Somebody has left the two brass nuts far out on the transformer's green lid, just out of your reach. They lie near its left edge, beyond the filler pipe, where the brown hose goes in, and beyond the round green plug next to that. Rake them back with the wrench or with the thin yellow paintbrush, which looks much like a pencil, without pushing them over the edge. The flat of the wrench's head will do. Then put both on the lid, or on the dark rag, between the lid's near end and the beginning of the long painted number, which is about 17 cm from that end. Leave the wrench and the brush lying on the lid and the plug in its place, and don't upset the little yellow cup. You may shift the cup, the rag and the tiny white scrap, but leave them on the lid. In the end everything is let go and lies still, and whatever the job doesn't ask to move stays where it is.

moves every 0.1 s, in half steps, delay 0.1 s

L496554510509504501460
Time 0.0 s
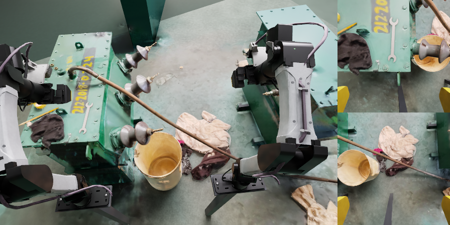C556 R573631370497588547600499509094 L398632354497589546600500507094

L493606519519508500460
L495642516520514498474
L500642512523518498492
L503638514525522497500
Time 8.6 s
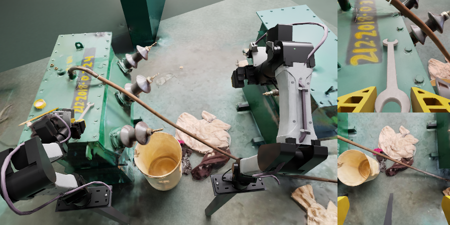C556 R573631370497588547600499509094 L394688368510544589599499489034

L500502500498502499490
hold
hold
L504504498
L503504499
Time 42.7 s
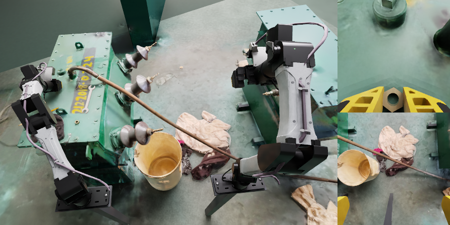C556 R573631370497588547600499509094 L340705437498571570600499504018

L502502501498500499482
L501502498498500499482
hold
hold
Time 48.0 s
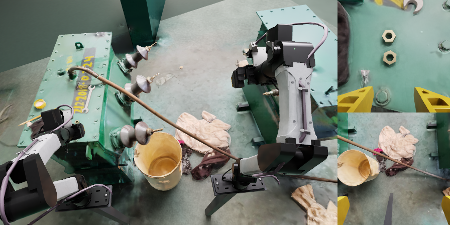C556 R573631370497588547600499509094 L392690355486580558597498526041

L483418523522500509500
L483446530516500508500
L484454525513500506500
L484454525513500506500
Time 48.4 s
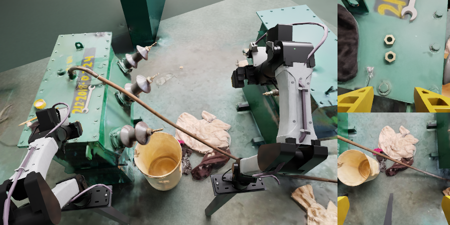C556 R573631370497588547600499509094 L392686354485578561597499526041

L483452527515500507500
L486460522513500506500
L491476514508500505500
L496488507
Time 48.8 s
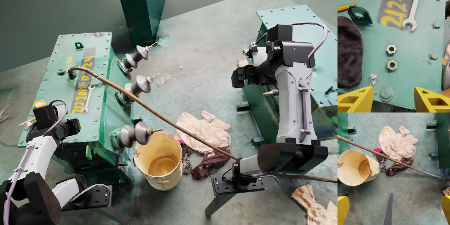C556 R573631370497588547600499509094 L391681357483575564596499526041

L497490505
L498492503
L497494501
hold
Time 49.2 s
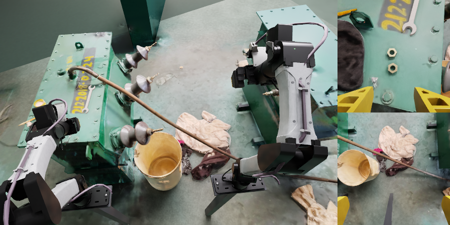C556 R573631370497588547600499509094 L390680358483574565597500526041

hold
hold
hold
hold
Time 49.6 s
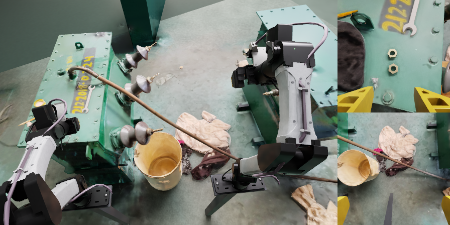C556 R573631370497588547600499509094 L390680358482574565597500526041

hold
hold
hold
hold
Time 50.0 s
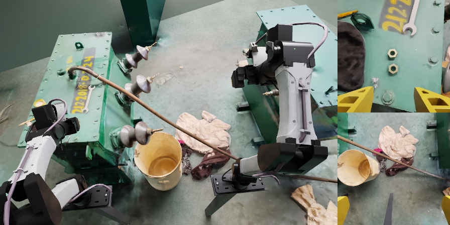C556 R573631370497588547600499509094 L390680358482574565597500526041

hold
hold
hold
hold
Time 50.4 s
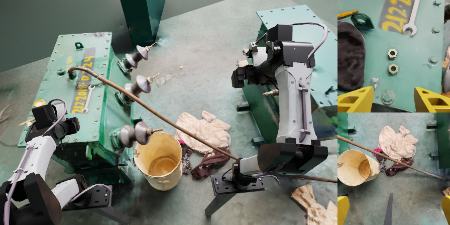C556 R573631370497588547600499509094 L390680358482574565597500526041

hold
hold
hold
hold
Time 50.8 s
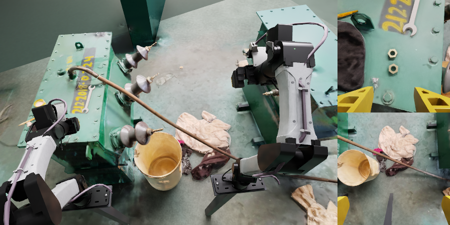C556 R573631370497588547600499509094 L390680358482574565597500526041

done
